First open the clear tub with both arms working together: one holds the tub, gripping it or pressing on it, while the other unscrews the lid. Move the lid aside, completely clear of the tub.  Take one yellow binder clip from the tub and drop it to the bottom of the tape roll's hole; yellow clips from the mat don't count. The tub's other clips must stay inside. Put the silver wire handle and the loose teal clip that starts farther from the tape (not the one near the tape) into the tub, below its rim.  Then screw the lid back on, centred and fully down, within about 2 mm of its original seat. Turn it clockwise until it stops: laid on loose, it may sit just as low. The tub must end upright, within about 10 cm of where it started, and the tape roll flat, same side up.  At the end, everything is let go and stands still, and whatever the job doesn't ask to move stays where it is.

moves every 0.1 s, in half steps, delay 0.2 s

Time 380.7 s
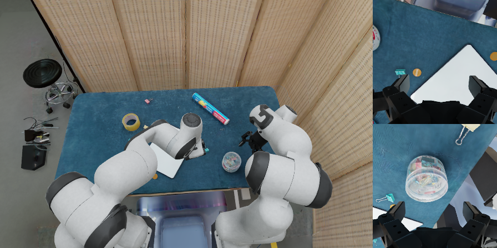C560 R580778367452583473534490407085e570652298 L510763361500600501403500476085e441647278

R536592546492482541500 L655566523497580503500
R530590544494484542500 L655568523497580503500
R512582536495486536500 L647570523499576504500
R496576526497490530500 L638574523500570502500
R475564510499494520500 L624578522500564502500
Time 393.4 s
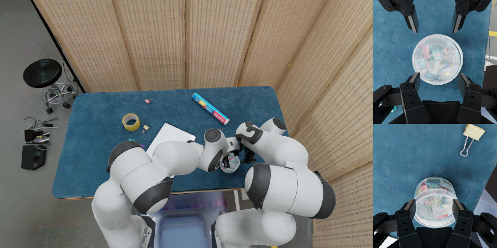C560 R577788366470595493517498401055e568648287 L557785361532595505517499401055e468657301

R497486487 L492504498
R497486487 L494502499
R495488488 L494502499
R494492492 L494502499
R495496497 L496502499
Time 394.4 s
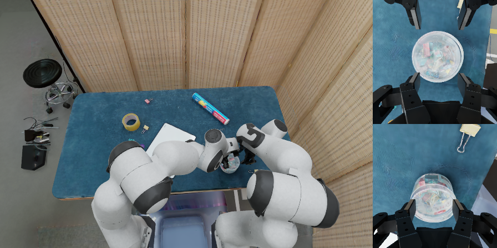C560 R577785364469595495516500401055e568648282 L556785361530595505517500401055e468657301

R503506503
R503506503
R503506503
R503506503
R503506503
R503506503
R503506503
R503504505
R503502505
R501498504
R501496504
R499496504
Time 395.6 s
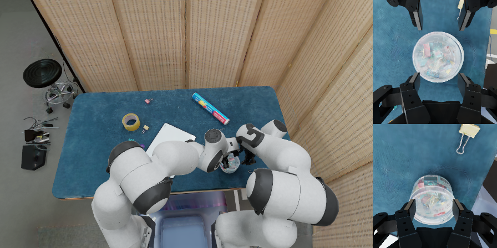C560 R577786364470595495516500401055e568648283 L556785361530595505517500401055e468656301

R499498504
hold
hold
hold
hold
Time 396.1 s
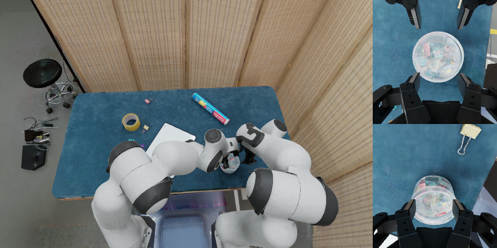C560 R577786365470595495516500401055e568648284 L556785361530595505517500401055e468656301

R506504499 L490502498
R516506502 L482506498
R528516505 L465516493
R539526507 L452522493
R536524505 L460518495
R528532505 L470524495
R517534506 L483526496
R508532508 L491526496
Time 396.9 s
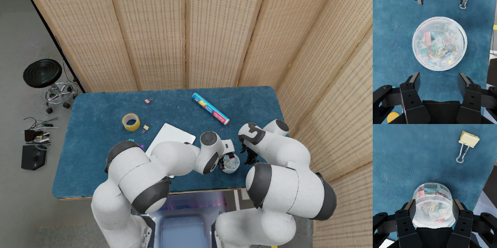C560 R582789365471595494516499401055e568648288 L550789361529596506517502401055e467656301

R502530507 L499528498
R501526506 L506530499
R497522505 L512532503
R494518507 L513534505
R492516508 L515538506
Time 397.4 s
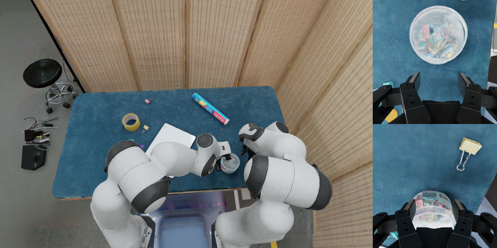C560 R583794365471595493517498401055e568650294 L547791360529595506516502401055e467656302

R490516508 L515538508
R492514508 L517532508
R492510506 L518528511
R494506507 L518522511
R494504507 L518518511
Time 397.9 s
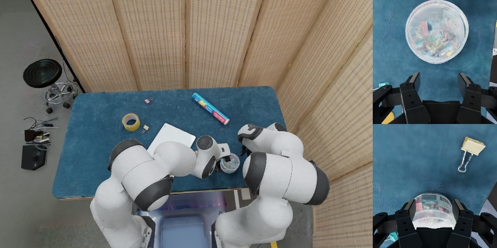C560 R583797365471595493517498401055e568650296 L547795359529595507516502401055e469657303

R496502509 L520516511
R496502509 L520514511
R497502505 L520514511
R497502503 L518514511
L512512509
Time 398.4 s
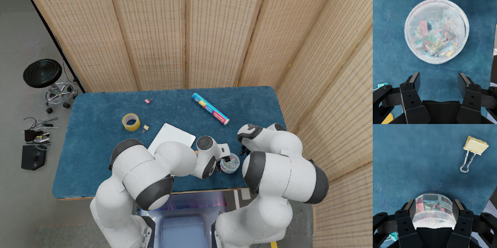C560 R582797365470595494516499401055e568651297 L548796359529595506516501401055e469658304

L507508506
L503504503
hold
L499494498
L497494497
